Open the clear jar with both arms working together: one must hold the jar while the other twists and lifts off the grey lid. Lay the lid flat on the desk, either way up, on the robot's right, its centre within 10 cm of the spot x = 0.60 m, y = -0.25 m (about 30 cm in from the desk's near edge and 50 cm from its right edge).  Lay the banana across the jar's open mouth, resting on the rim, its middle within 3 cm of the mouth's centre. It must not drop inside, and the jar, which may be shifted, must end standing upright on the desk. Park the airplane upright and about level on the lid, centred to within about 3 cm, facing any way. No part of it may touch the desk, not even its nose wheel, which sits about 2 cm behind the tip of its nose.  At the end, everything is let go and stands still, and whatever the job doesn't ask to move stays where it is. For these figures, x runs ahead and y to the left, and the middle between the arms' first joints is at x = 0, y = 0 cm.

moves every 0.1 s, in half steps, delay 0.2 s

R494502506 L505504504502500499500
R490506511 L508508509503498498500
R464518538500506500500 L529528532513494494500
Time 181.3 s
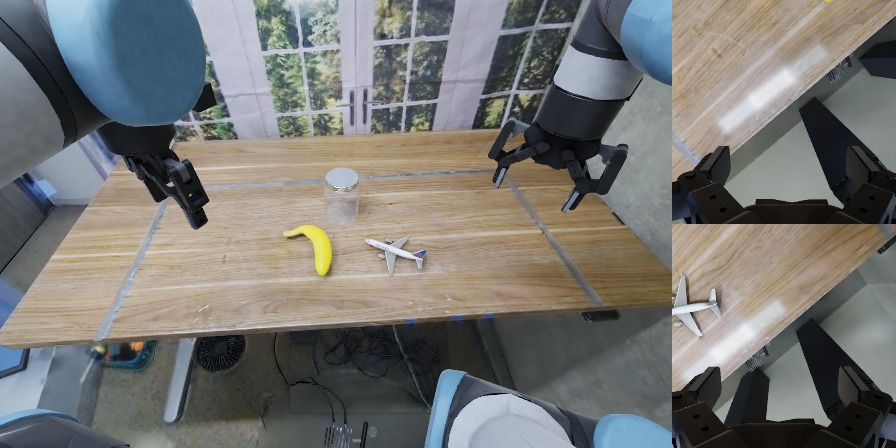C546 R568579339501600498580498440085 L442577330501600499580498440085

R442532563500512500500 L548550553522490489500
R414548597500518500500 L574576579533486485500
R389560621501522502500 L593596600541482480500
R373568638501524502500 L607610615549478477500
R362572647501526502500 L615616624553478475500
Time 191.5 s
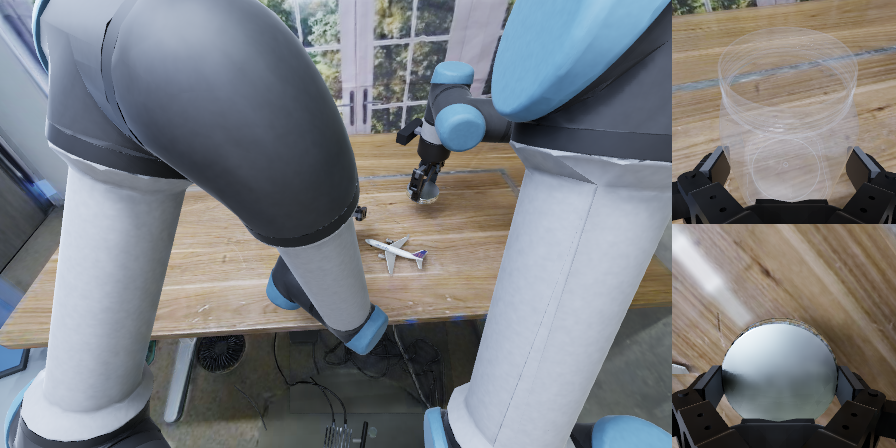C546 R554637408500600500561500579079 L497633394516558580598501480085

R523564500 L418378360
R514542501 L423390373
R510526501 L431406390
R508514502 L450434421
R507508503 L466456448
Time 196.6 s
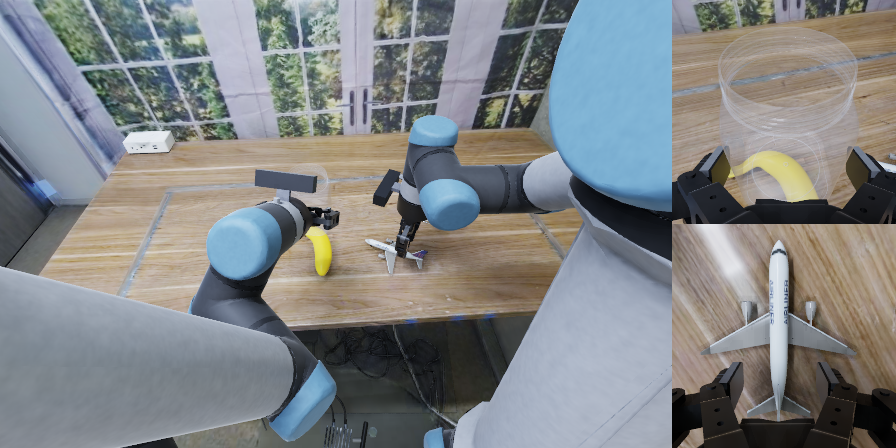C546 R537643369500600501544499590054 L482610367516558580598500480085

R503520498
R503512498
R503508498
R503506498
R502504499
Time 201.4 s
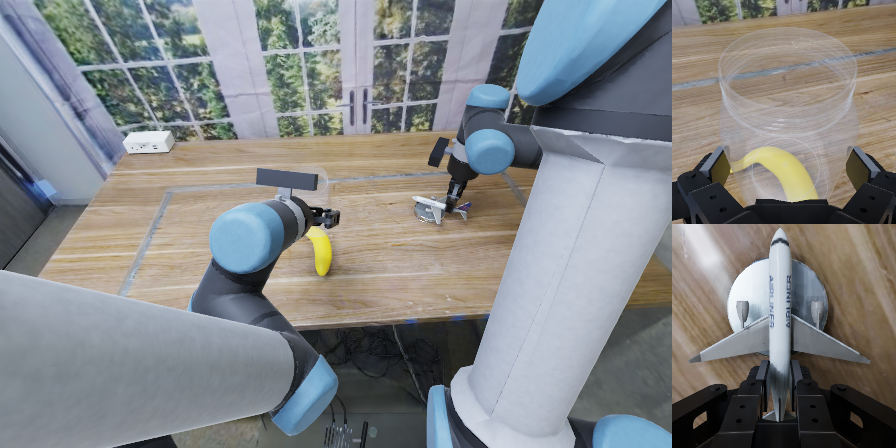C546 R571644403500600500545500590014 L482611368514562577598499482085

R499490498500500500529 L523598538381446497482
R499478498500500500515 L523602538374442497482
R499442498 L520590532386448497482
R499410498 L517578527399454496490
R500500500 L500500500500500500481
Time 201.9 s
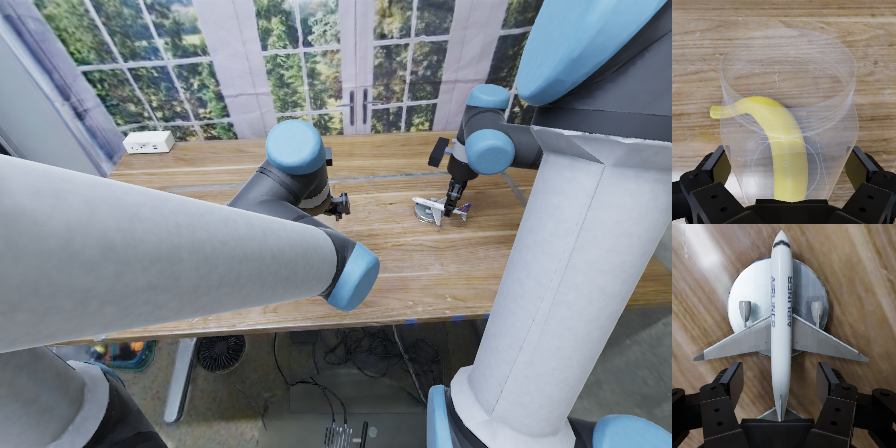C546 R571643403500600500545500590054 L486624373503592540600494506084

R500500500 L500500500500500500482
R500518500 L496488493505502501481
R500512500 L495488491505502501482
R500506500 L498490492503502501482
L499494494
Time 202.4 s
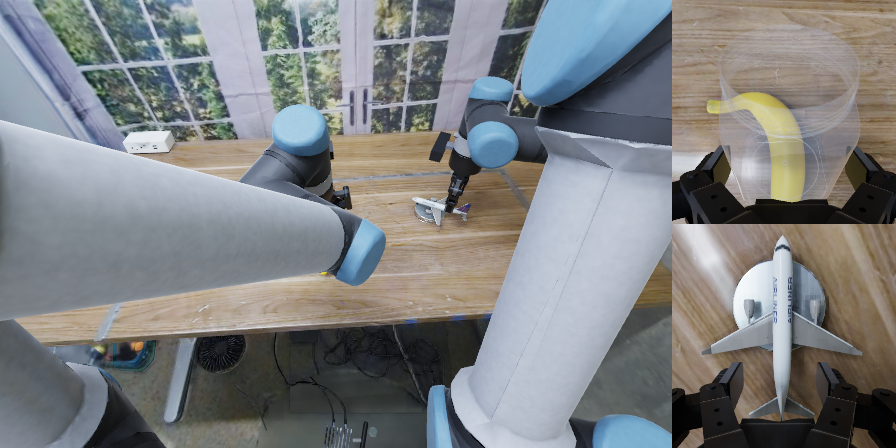C546 R571640403500600501545500590054 L486623374502593536599494509083

L500498496
hold
hold
hold
hold
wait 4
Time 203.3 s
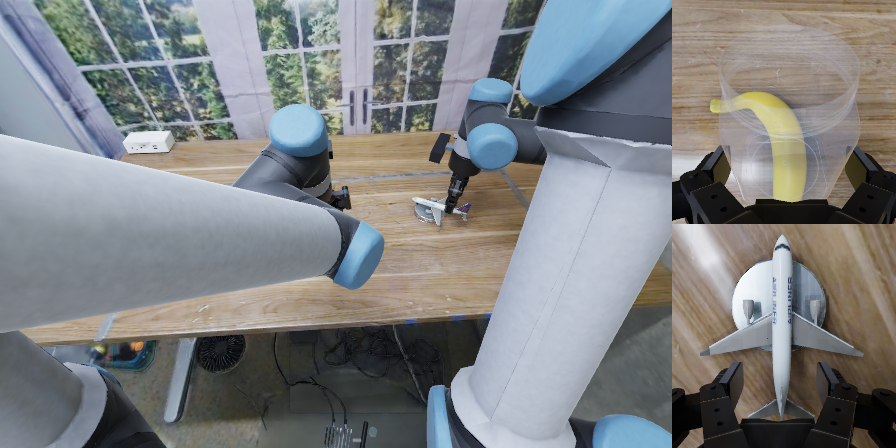C546 R571641403500600501545499590054 L486622374503593537600494508083

R500492500 L501494502
R500484500 L501486502
R497458499 L508476516510504501490
R496430500 L515466533519508500490
R470412504500508500531 L530480566537516499490
R443404506500516500531 L544498595551524499490
R394410510500530500531 L556520620566532500490
R354420514500540500531 L564538637575536501490
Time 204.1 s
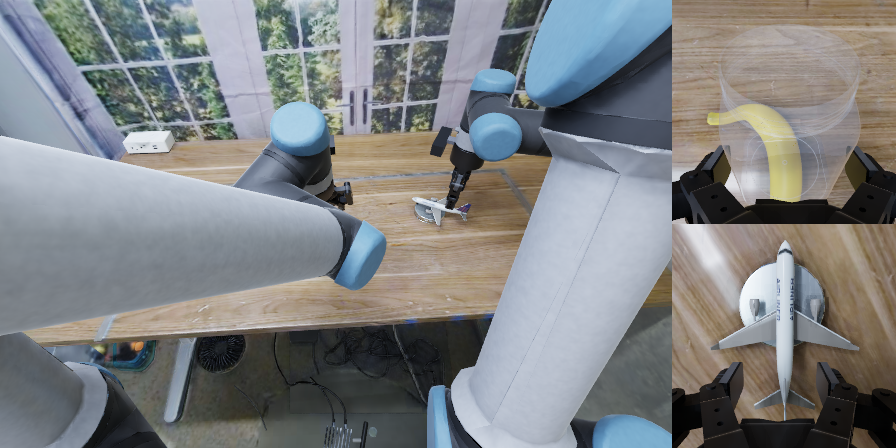C546 R570635402500600500545500589054 L488620377504590543600494504083

R322428515502548499517 L561554631575534501490
R301434515502554499500 L555566621571532501490
R289438515502556499500 L539572591554524500490
R282440515502558499500 L528576565539518499490
R281442513500558500500 L515568540523510500490
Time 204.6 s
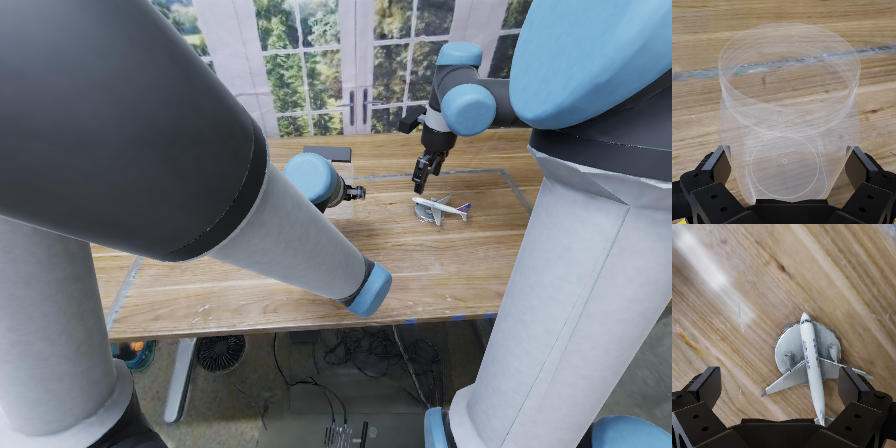C546 R549624404500600499563501578085 L497625396514569571599496484083

R280444514500558500500 L507558524514506501490
R293448513500556500500 L502544515507502500490
R306452512500552500500 L501534509
R348462508500540500500 L499522505
R386472506500530500500 L498514504
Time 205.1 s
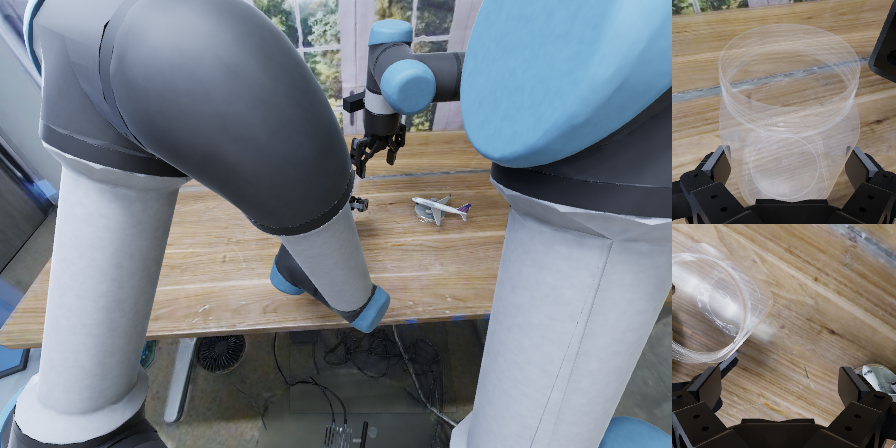C546 R517616407500600500583501555085 L500635402519559578597498478083

R428482504500518500500 L498508504
R457488503500510500500 L498504504
R475492501 L498504504
R487494501 L498502504
R491496501
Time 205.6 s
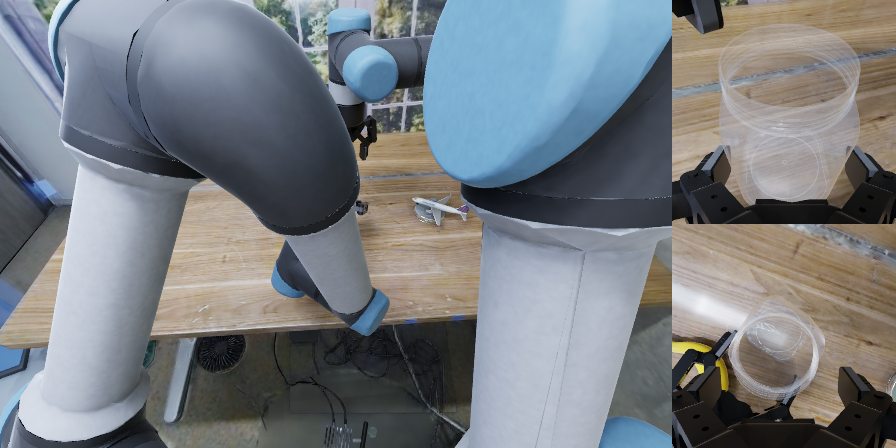C546 R501612407500600499591501542085 L500637402519559579597499478083

R494496501
R496496500
hold
hold
hold
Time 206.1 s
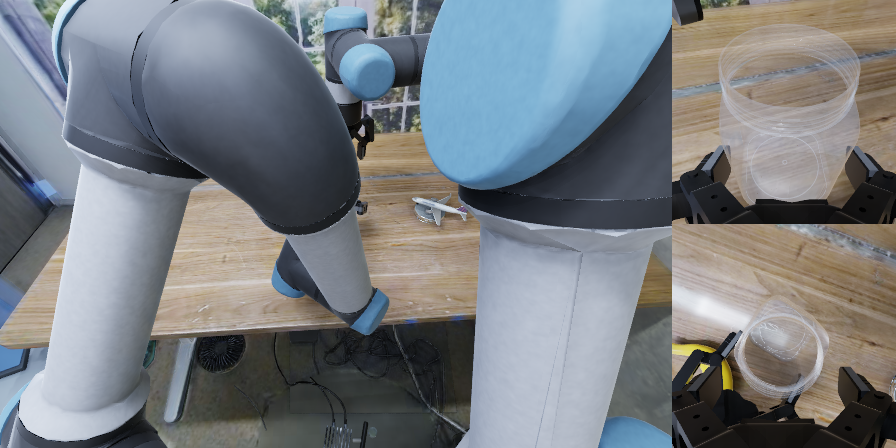C546 R500612408500600499591501541085 L500637403519559579598499478083

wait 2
R503504501 L502500499
R503510501 L502502499
R503526501 L501504497
R504540502 L501508497
R504550502 L501508497
R504554502 L501508497
R504554502 L499508498500500500514
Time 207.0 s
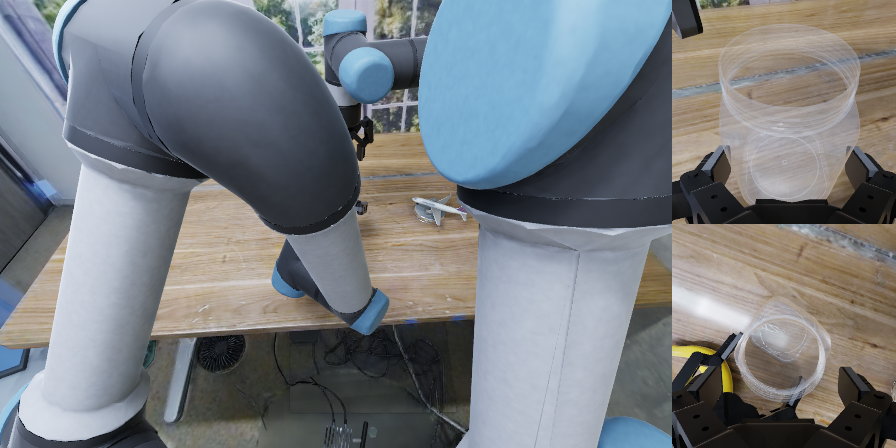C546 R500614408500600500591501542085 L500637403519559579598499478083

R504554502 L499510498
R504548500 L499508498
R504544500 L499506498
R504532500 L499504498
R504524500
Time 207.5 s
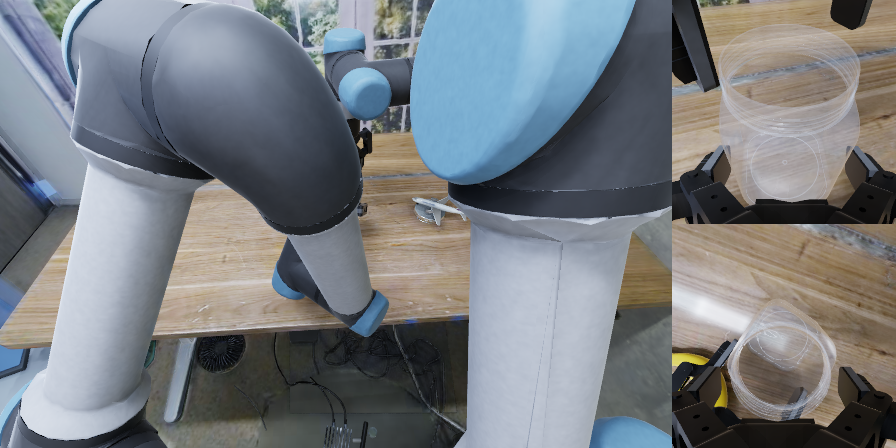C546 R500621408500600500591501542085 L500638403519558579598499478084

R504516500
R504510500
R504508500500500500470
R504506500500500500470
R504504500500500500470
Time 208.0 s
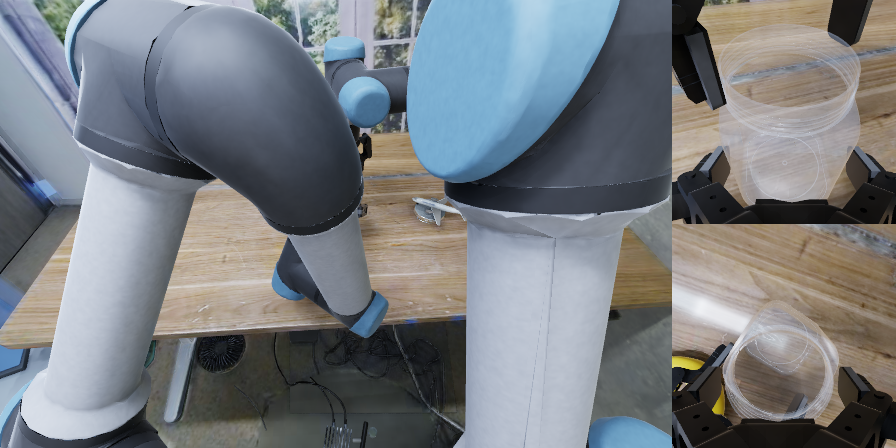C546 R500624408500600500591501542085 L499639403519558579598499478085

R503504501
R503504501499500498482
R503502501499500498481
R503502501499500498481
R503502501
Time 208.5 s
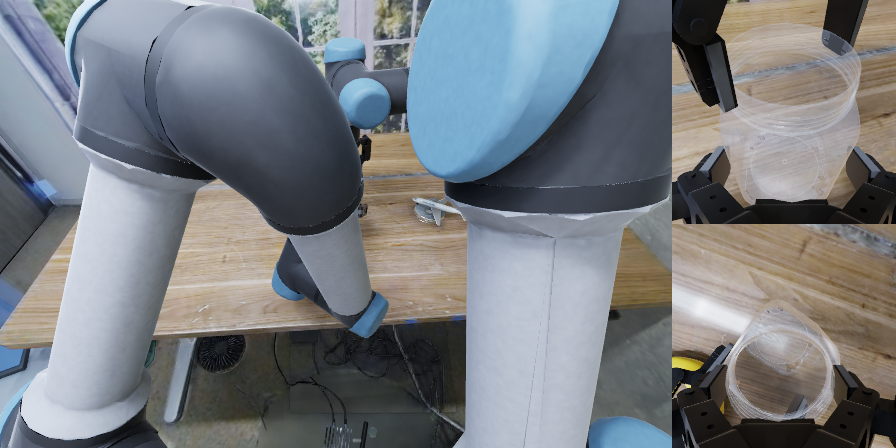C546 R500624408499600500591501542074 L500639402519559579598499478085

R503502501
R504502500
R504502500
R504502500
R503502501 L500496496
R503502501 L499494491
R503502501 L493480474
R503502501 L490466457
R504502500 L487454444
R503502498 L487446436
R503502498 L487454444
R502502499 L490464457
R502502499499500498514 L493476469495498499500
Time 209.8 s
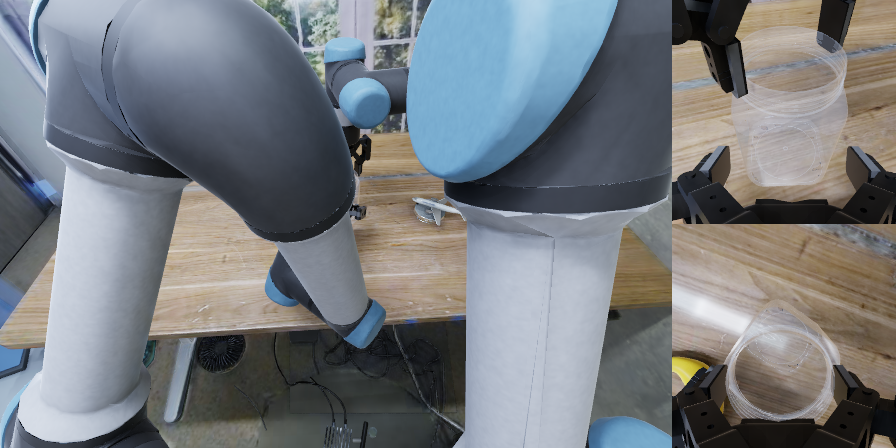C546 R500624408499600500591501542074 L498635396518559579598499478085

R502502499499500498511 L494486478490496499500
R502496499499500498511 L492492479477490500500
R502490499499500498511 L488496477467484499500
R503466501500500500507 L485498472452478499500
R503442501 L479500466442472498500
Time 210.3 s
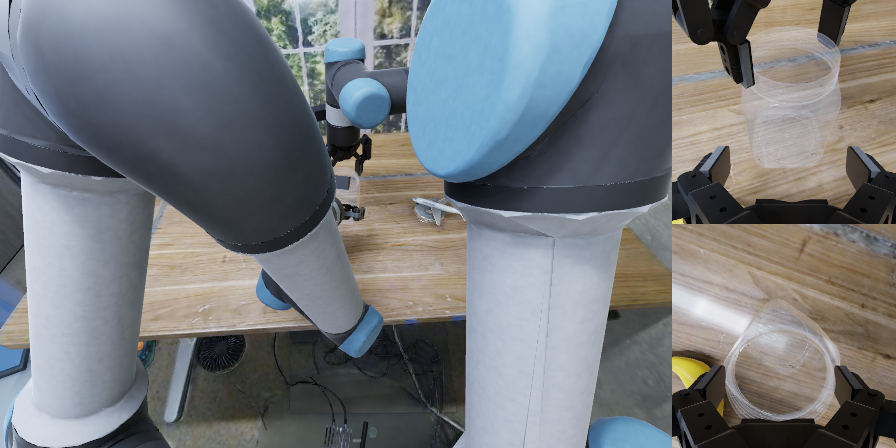C546 R500624408500600500591500542078 L497632391517561577598498479085

R517428501 L476500461433468498500
R533418501 L474498457429466499500
R575416501 L473498456425464499500
R612414500 L472496454425462499500
R650410500 L472494454425462499480
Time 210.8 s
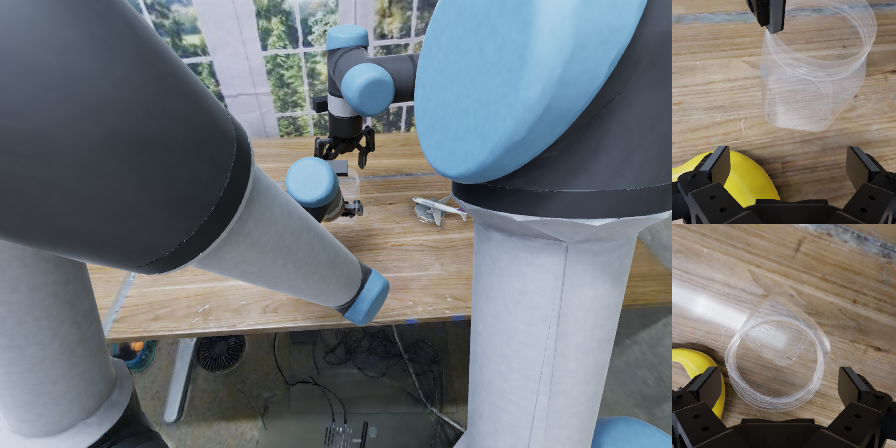C546 R502618408500600499591501542085 L494633386508583555600494495085

R676408496 L473494456425464499480
R692406496 L476492461433466498480
R700404494 L479492466441470499490
R700406494 L483492473452476499492
R700406494 L489494481464482498500
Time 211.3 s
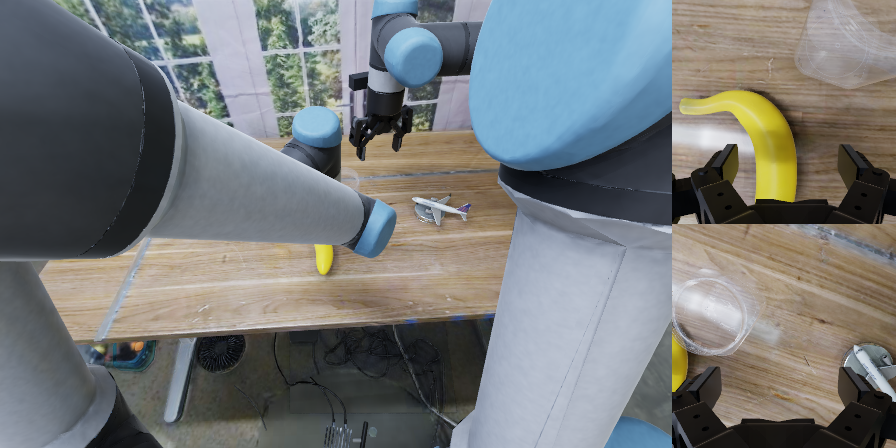C546 R524605408500600499591501542085 L489634379500598520599497516069

R675418492 L493496488476488498500
R650428493 L497496495486492499500
R607444496 L499496498493496500500
R571460497
R541472498
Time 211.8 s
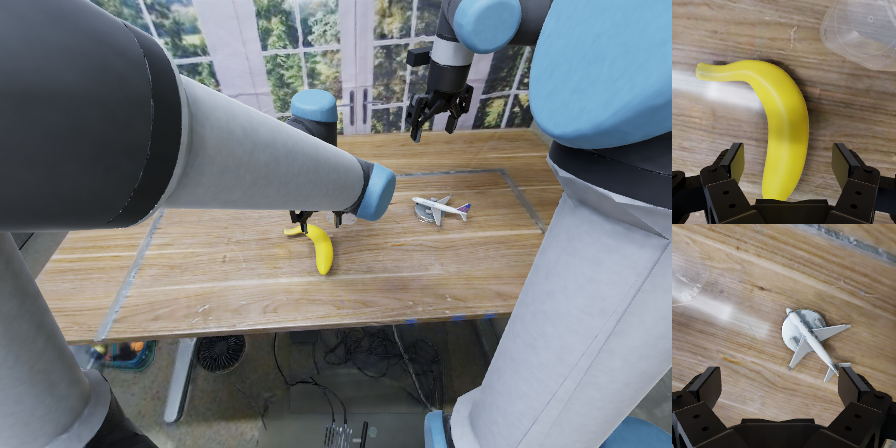C546 R550595408499600499591501542085 L488633376500600502597500525065

R521480499 L500498504
R509484499
R504486500
R502488499
R500492500
